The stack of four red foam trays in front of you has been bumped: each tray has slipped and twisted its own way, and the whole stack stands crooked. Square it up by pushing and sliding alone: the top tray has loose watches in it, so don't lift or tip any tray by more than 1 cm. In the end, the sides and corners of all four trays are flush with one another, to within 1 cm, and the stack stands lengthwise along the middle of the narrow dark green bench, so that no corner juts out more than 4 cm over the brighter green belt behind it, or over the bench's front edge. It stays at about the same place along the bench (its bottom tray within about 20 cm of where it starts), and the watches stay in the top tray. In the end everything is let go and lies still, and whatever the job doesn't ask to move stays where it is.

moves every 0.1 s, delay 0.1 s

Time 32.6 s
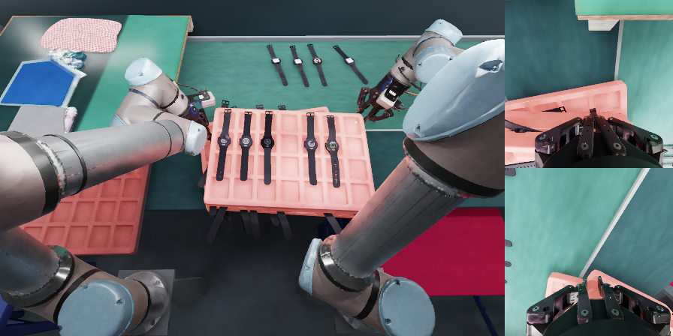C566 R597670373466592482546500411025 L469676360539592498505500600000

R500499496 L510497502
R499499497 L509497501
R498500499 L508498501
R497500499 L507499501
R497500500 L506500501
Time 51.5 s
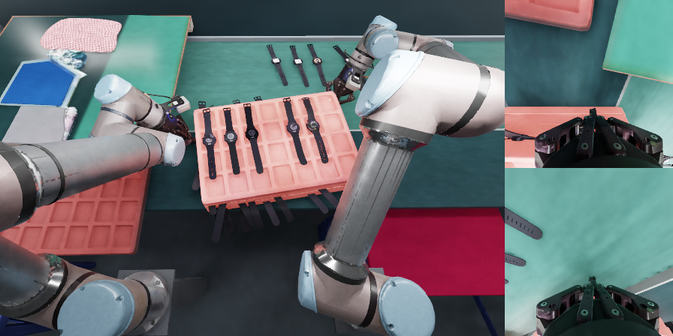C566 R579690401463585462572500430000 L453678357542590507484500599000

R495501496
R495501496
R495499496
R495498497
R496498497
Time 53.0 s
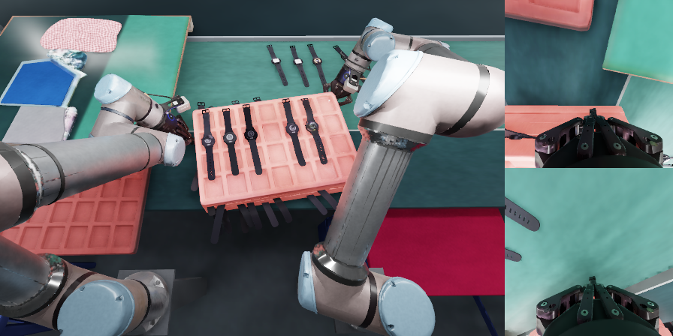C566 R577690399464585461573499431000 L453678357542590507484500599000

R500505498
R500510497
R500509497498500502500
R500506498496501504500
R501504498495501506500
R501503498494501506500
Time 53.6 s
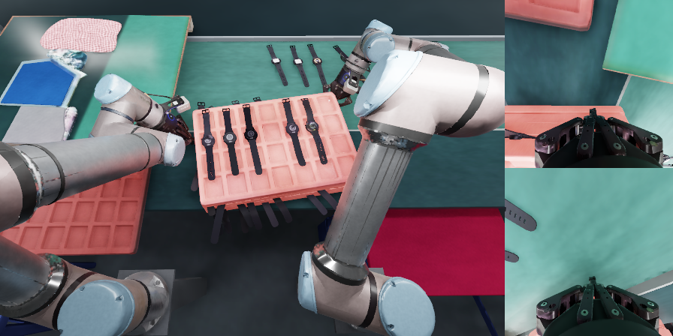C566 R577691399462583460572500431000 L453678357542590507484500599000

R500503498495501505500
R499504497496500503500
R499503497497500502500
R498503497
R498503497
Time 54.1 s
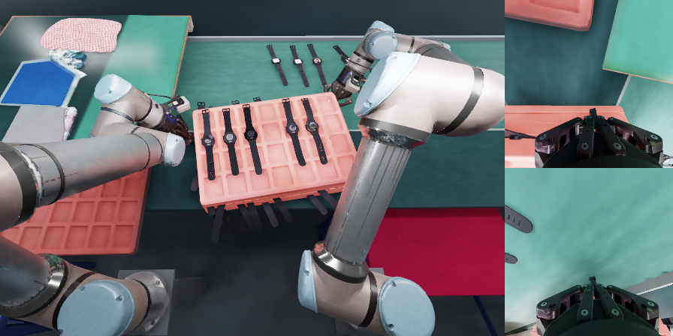C566 R577691398458580457572500431000 L453678357542590507484500599000

R500500500500500500500
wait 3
R501499501
R502497502
R505495505
R507492507
R505493508500496500500
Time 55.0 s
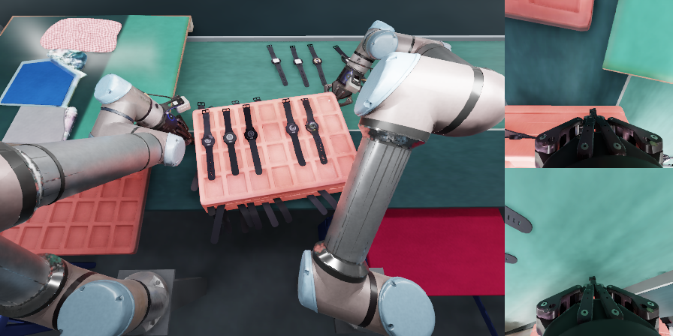C566 R577690399458580457572500431000 L453678357542590507484500599000

R503495507500492500500
R500497507501485500500
R496498507501479500500
R494499507502474499500
R492499506502471499500
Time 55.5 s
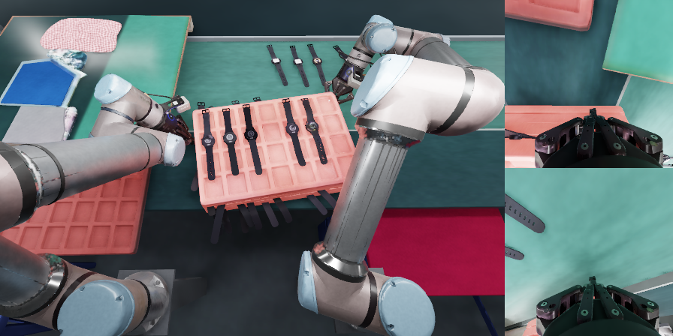C566 R578689401464581453580501441000 L453678357542590507484500599000

R491500505502470499500
R489500504502469499500
R488500503502470499500
R488500502502471499500
R489500501502476500500
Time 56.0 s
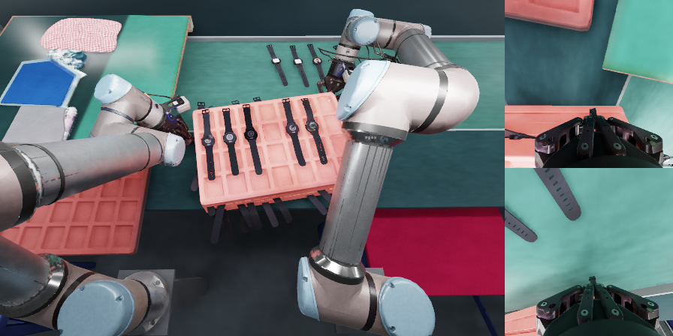C566 R575689402481582446595501468000 L453678357542590507484500599000

R490500500501478500500
R490501500501481500500
R491501499501483500500
R491501499501484500500
R493501500501488500500
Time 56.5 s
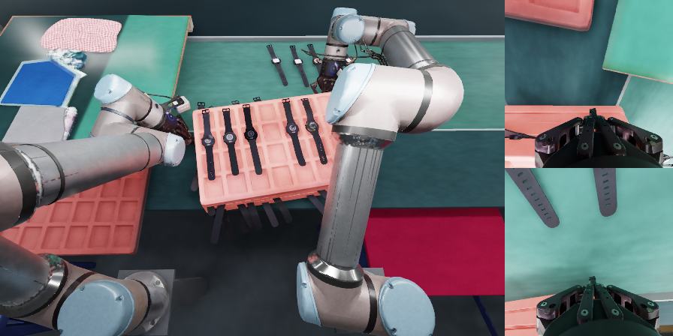C566 R572689402493583444599501489000 L453678357542590507484500599000

R494501499501490500500
R494500499501491499500
R494500499501491499500
R494499499501492499500
R494498499501492500500
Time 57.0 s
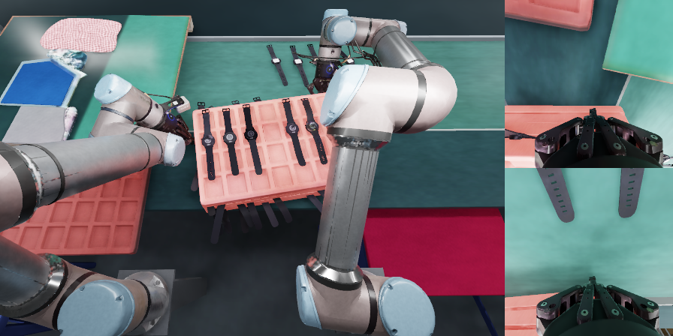C566 R570689402499583444600500499000 L453678357542590507484500599000

R495499499501493500500
R495498500501493500500
R496499500501494500500
R496499500501494500500
R496499500501494500500
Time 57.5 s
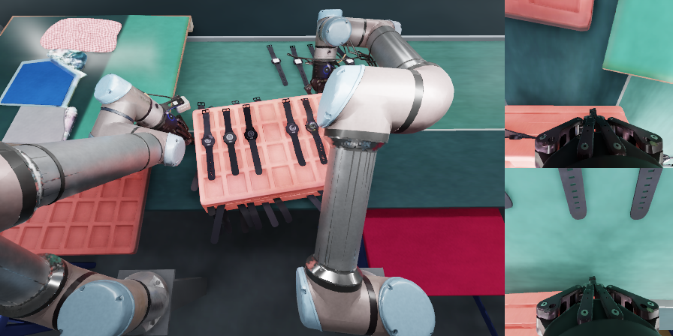C566 R569690401503583445600501506000 L453678357542590507484500599000

R496499499501494500500
R495498499501494500500
R495498499500495500500
R495498499500495500500
R496499499500495500500
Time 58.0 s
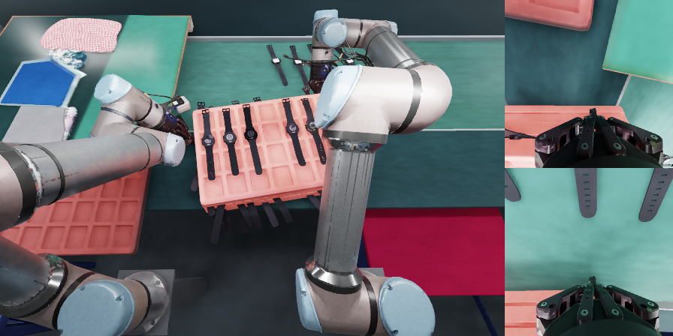C566 R568690401506584445599501512000 L453678357542590507484500599000

R497499499501496500500
R498499500501497500500
R498498500
R499498501
R499498501
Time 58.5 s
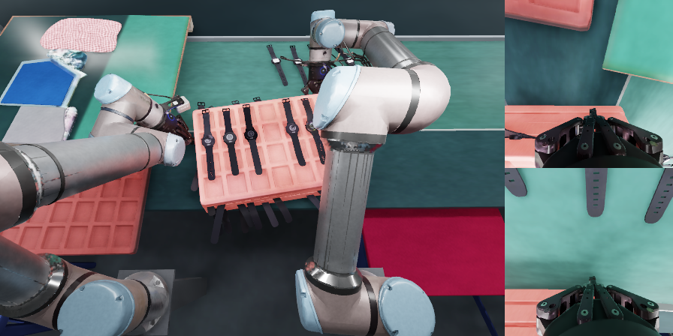C566 R567690401508584446599501515000 L453678357542590507484500599000

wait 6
R500502498499500499500
R500503497
R501503496
R501503496
R501504495
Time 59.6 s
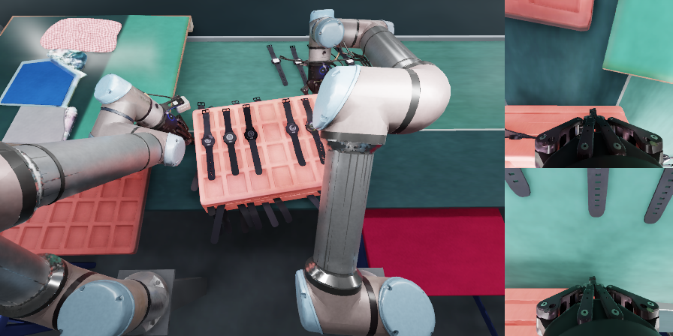C566 R567689400509584446599500516000 L453678357542590507484500599000

R501503495
R501502495
R501501495
R501501496
R501500497
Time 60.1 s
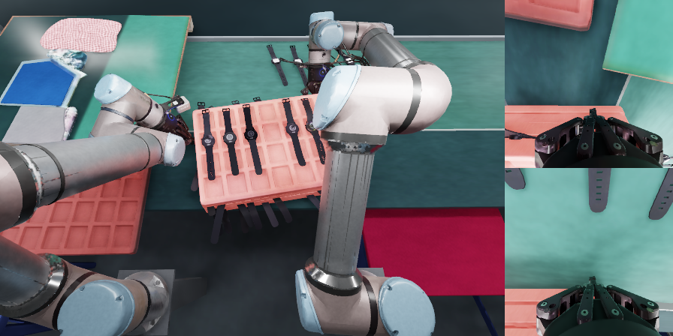C566 R567690399509584446599500516000 L453678357542590507484500599000

R501500497
R501500498
R500499498
R500499497
R500498497
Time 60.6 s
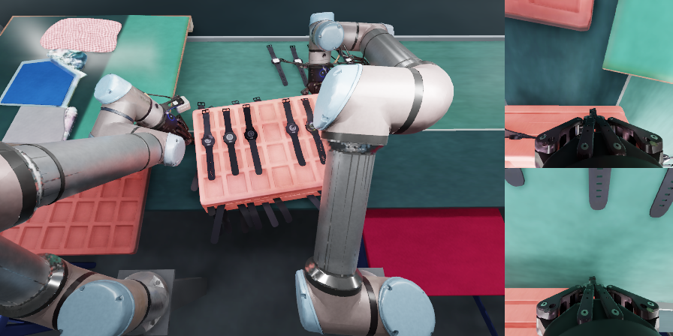C566 R567690399509584446599500516000 L453678357542590507484500599000

R500498497
R500498497
R499497497
R499496498
R499495498
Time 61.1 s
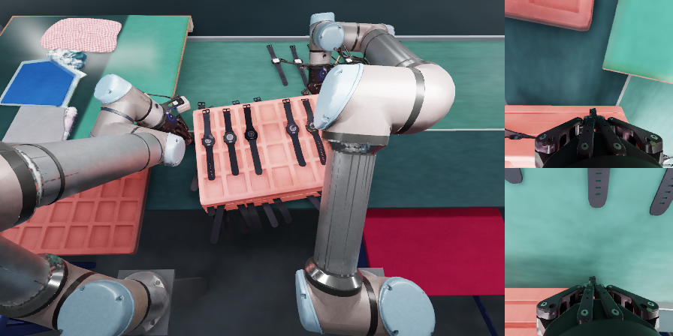C566 R568690398509584446599500516000 L453678357542590507484500599000

R498495499
R498495499
R500500500
hold
R500505500
R500510500
R500515500
R500515499
R500513498
R500509498
R500500500
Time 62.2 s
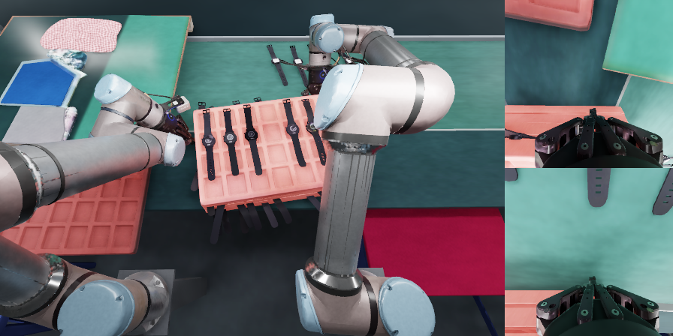C566 R568691398509584446599500516000 L453678357542590507484500599000

hold
R500499500
R500498500
hold
hold
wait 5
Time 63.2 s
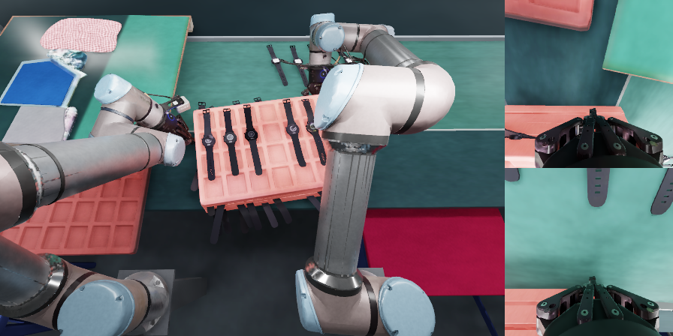C566 R568690398509584446599500516000 L453678357542590507484500599000

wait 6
R500499500
R499498501
R499497502501500500500
R499497503
R500497504502500500500
R500497504
R500497504
R500496504503501501500
R500497504504501501500
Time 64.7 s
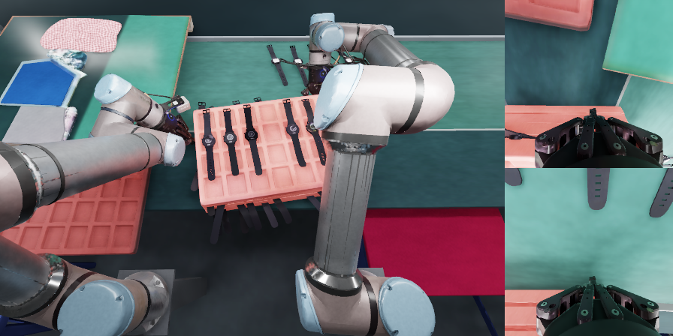C566 R568691399509584447599500516000 L453678357542590507484500599000

R500497505505501501500
R501498504505501501500
R501498503504501500500
R501498502
R501498501
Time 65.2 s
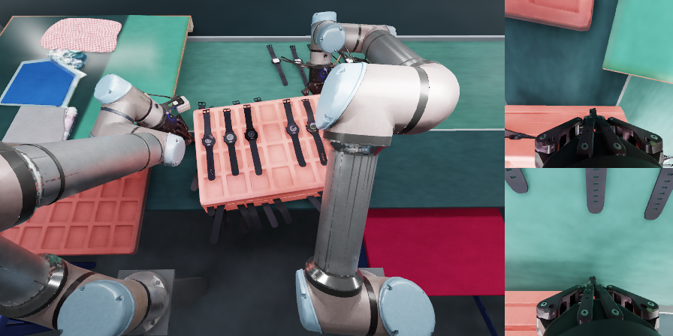C566 R568690400508586450599500515000 L453678357542590507484500599000

R501498501
R501498501
hold
hold
hold
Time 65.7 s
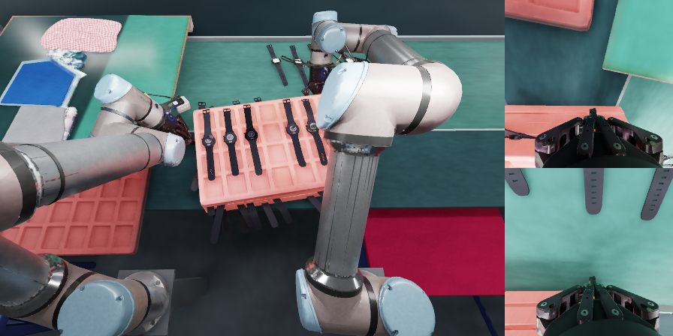C566 R568690400508587451599499514000 L453678357542590507484500599000

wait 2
R500500498498499500500
R500501496496499500500
R500501494496499500500
R500503493496499500500
R500503493
R500502494
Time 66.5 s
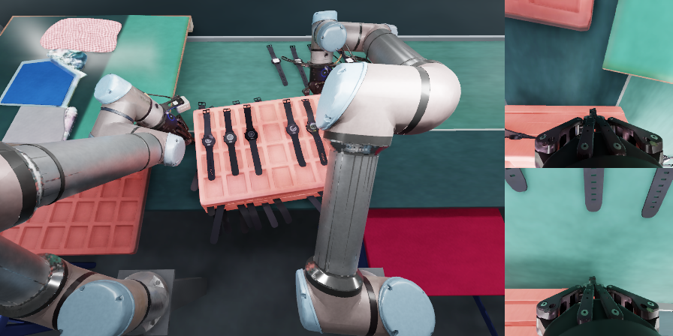C566 R568689399508585449599500515000 L453678357542590507484500599000

R500502495
R500501496
R500500496
R500499497
R500499497
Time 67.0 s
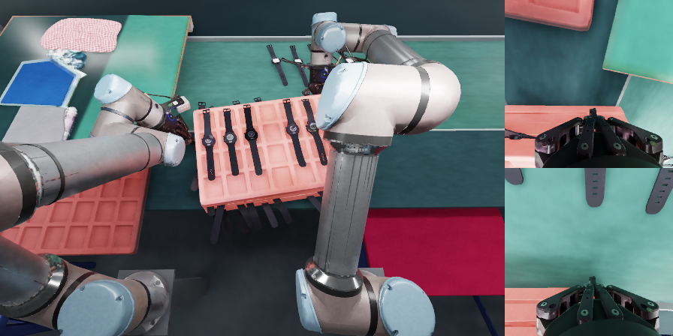C566 R568690398508585448599500515000 L453678357542590507484500599000

R501499497
R501499496
R502499495499501500500
R503499495
R503499494
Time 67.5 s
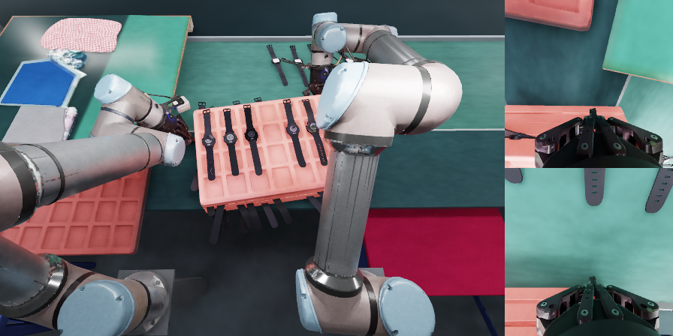C566 R569690397508585448599500515000 L453678357542590507484500599000

R504499493500502500500
R504499493
R504499493
R504499493500502500500
R504499493
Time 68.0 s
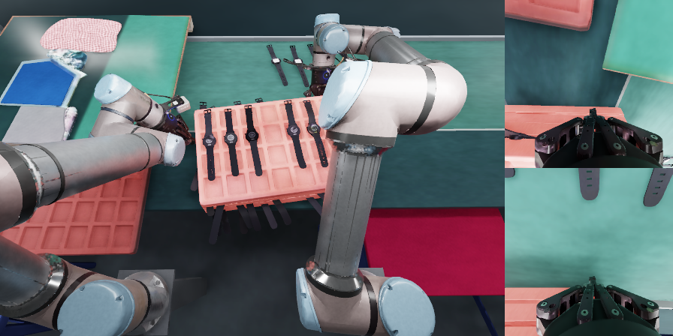C566 R570690396507585448599500513000 L453678357542590507484500599000

R505499493
R505499493499502500500
R505499493
R505499493
R505499493500502500500
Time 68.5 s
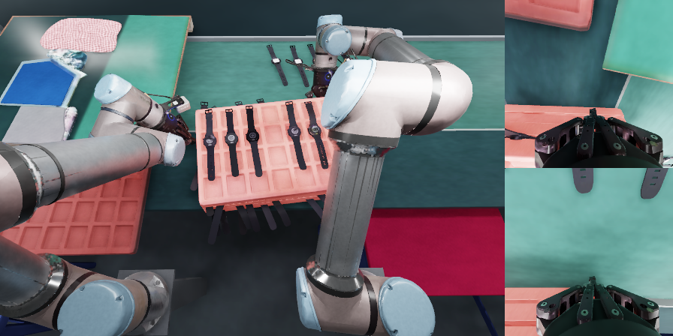C566 R571690394506585448599500512000 L453678357542590507484500599000

R505499493
R505499493
R504499493500502500500
R504500493
R504500493
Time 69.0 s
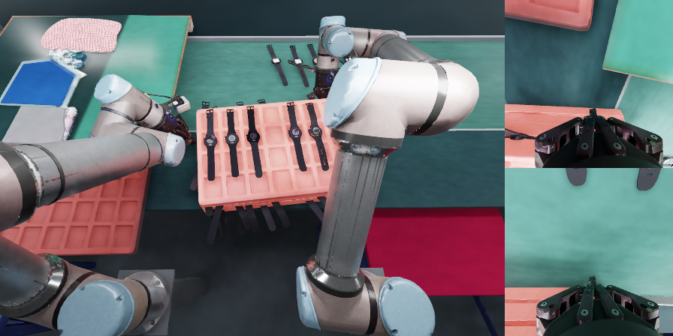C566 R572690393505585448600500510000 L453678357542590507484500599000

R504500493499502500500
R505499493
R505499493
R505499493
R505499493500502500500
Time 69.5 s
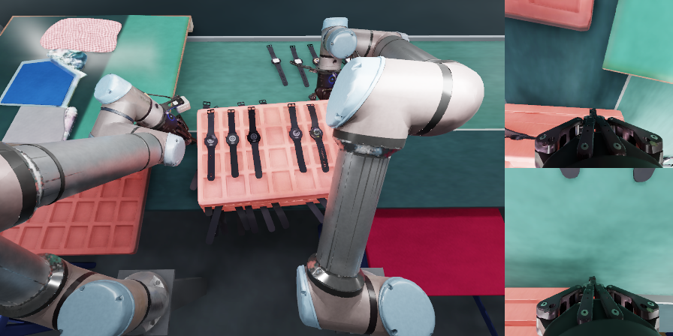C566 R573690391504585448600500508000 L453678357542590507484500599000

R505499493
R505500493
R505500492500502500500
R505500492
R505500492
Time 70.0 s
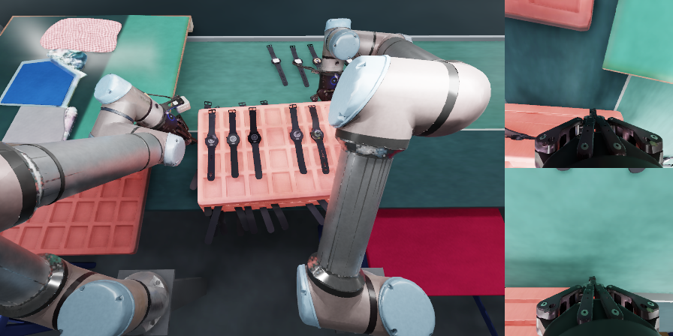C566 R575690390503585448600500507000 L453678357542590507484500599000

R504500492499502500500
R504499493
R504499493
R504499493
R504499492499502500500
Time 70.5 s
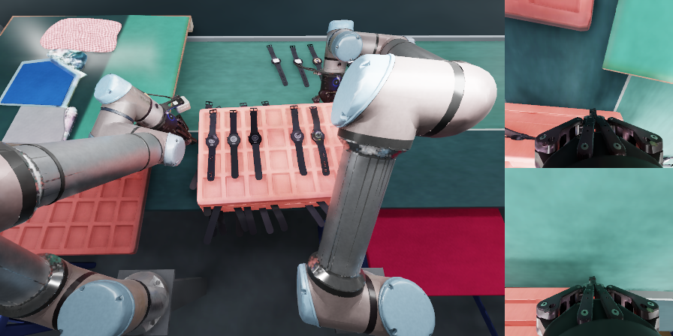C566 R576690388503585448600500505000 L453678357542590507484500599000

R504499492
R504500492
R504500493500502500500
R504500493
R504500493
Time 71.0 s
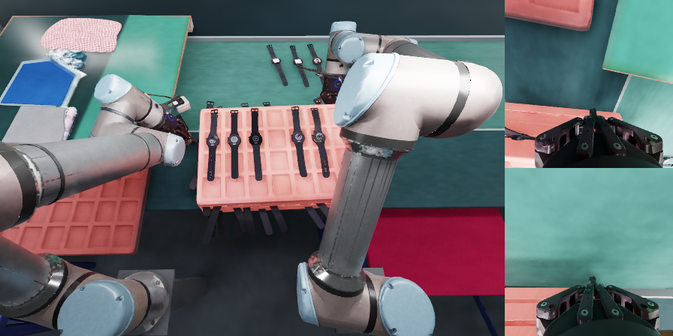C566 R577690386502585447600500503000 L453678357542590507484500599000

R504500492500502500500
R504500492
R504500492
R503499494
R503499494499501500500
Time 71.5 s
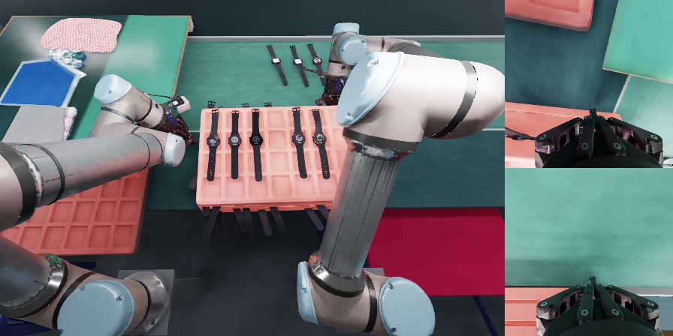C566 R578690384501585448600500502000 L453678357542590507484500599000

R503499494
R503499495
R502500495
R502500497
R501500498500501500500
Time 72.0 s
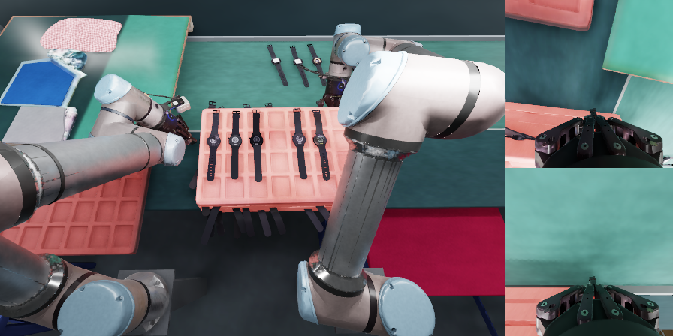C566 R579690384500585447600500501000 L453678357542590507484500599000

R501501499
hold
R501502500
R501502501
R500502502
R500501503
R500501503
R500501503
R500501503
R499501503
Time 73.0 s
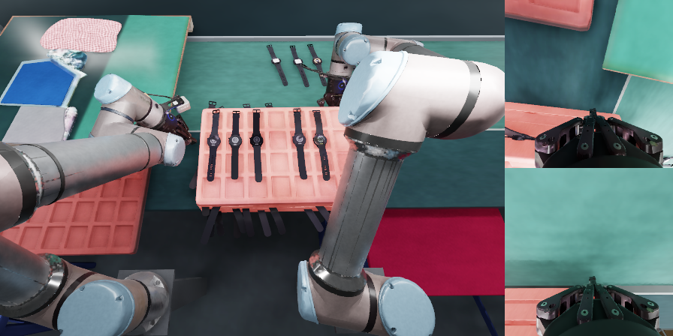C566 R579689385500585448600500500000 L453678357542590507484500599000

R499501503
R499501503
R499502502
R499502501
R499502500
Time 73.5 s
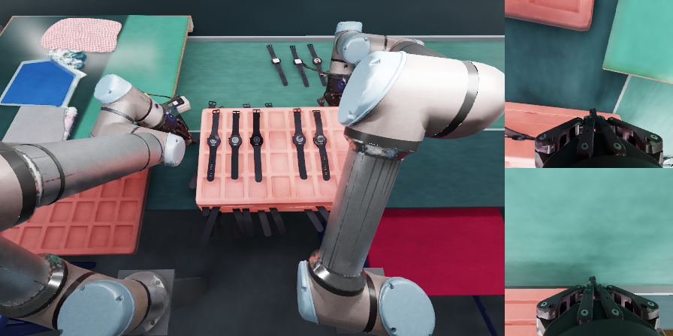C566 R579689385500585448600500500000 L453678357542590507484500599000

R499502500
R499502499
R499502499
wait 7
R503495503 L499497500500498500500
R506490505 L498494500499496501500
R509485507 L497491500499494501500
R510484507 L496491499499494501500
R512483507501500500522 L496491498500493500522
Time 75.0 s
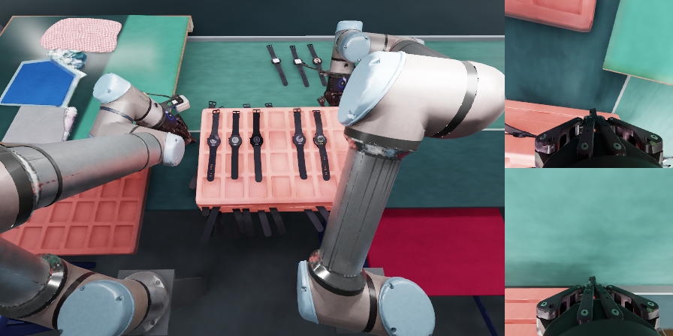C566 R580688386500585447600500500000 L452676357541591508481500598000

R514483507501500500522 L495490497500493500522
R516482507501500500522 L495490497500492500522
R518480507501500500522 L495489497500492500522
R519480506501500500515 L494489497500491500511
R519480506 L494488497500491500500
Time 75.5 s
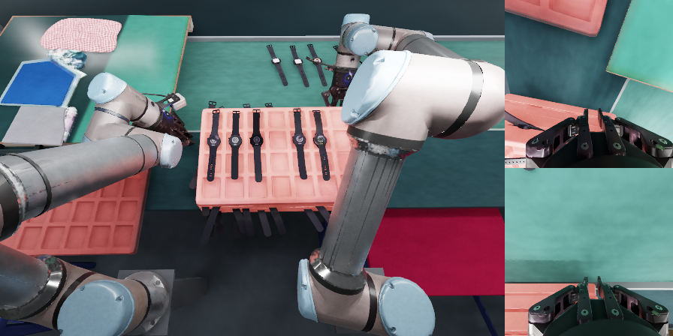C566 R584683388500585448600500500022 L451674357541591511473500596022

R519480506 L494488497500491500500
R520481505501499500522 L494489496500491500522
R521482505501499500522 L494490495500491501522
R522483504501499500522 L494490494500491501522
R522484503501500500522 L494490493500491501522
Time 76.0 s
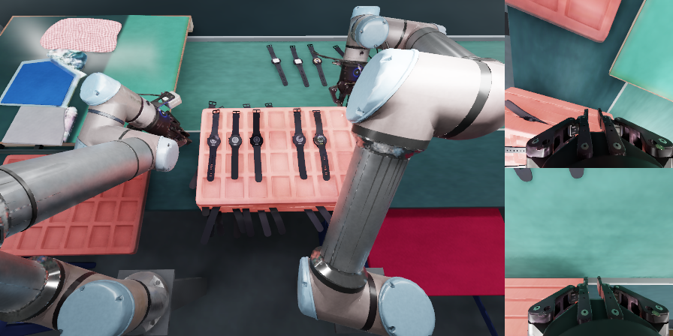C566 R590679389500585448600501500029 L449670356539591515464500593031

R523484503501500499514 L493490493500492500512
R523485503 L493490493500492500500
R523485503 L493490493500492500500
R523485502501500500522 L493491492500491500522
R524486502501500500522 L492491491500491500522
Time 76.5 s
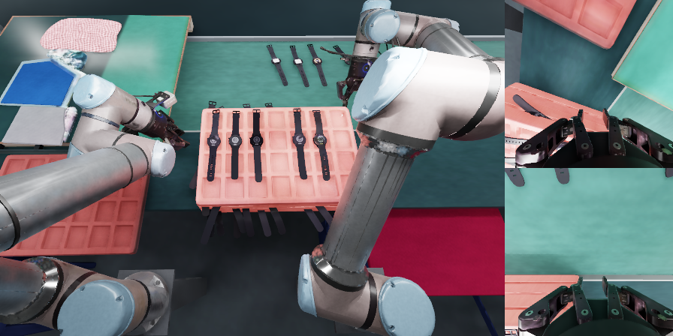C566 R596675390500586448600500500044 L447667354537591518456500590044

R524486501501500500522 L492492491500491500522
R524487501501500500522 L492492490500491500522
R524487501501500500515 L492492490500491500512
R524487500 L492492490500491500500
R525487500 L492492489500491501500
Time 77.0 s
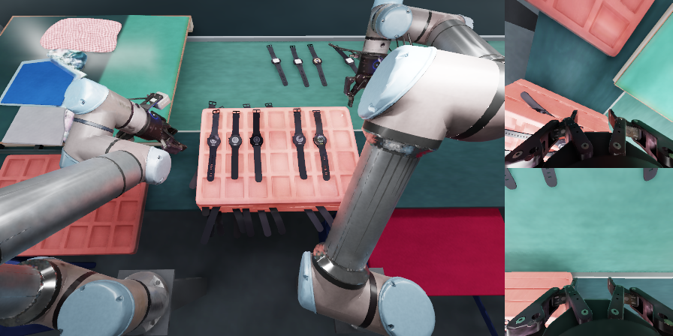C566 R603672390500586449600500500066 L445665351535591521448500585066

R519489500 L494494492500494501500
R519490500500499500522 L494495491500494501522
R519490500500499500522 L494495490499494500522
R520490500501499500522 L493495489499493500522
R521491500501500500522 L493495488499493500522
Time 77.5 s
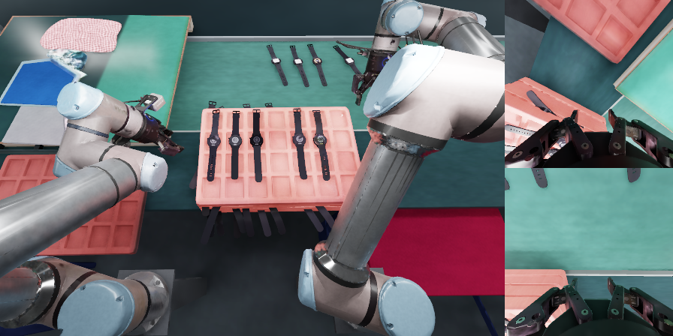C566 R609669390500586449600500501073 L443663348533591524442500582076

R520491500501500500515 L493496488500493500512
R519491500 L493496489500493500500
R518491500 L494497490500494500500
R516492500 L494497491500495500500
R515492500 L495497492500495500500
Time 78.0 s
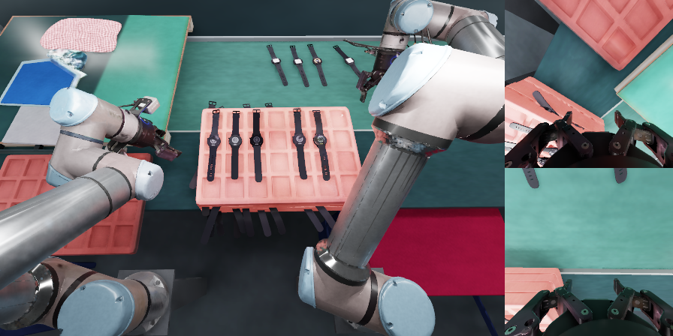C566 R614668389500586449600501501088 L441662345532591526437500577088

R513493500 L495497493500496500500
R511494500 L496498494500496500500
R510495499 L496498494500497500500
R510495499 L497499494500497500500
R509495499 L497499494
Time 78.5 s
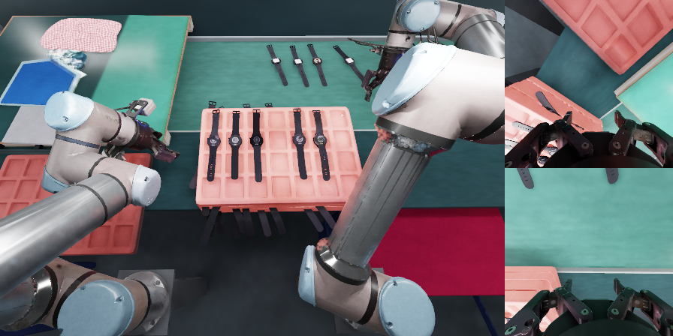C566 R617667389500586450600501501088 L439661343531591527433500575088

R509495500 L497499494500497501500
R508495500 L497499495
R507495500 L497499495
R507496500 L498499496499498500500
R506496500 L498499496
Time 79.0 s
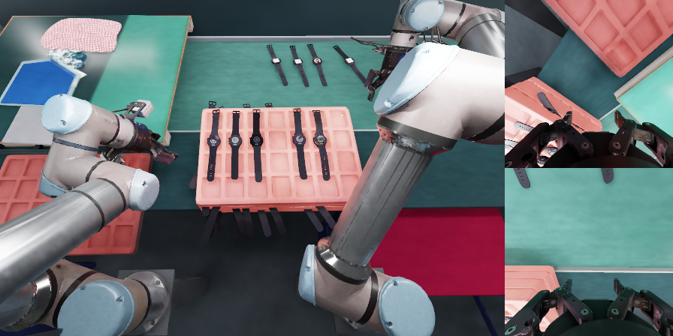C566 R619666389500586450600501501088 L438660342529591528432500573088

R506496500 L498500496
R506497500 L498500496500498500500
R506497500 L498500497
R505497500 L498500497
R505497500 L498499497
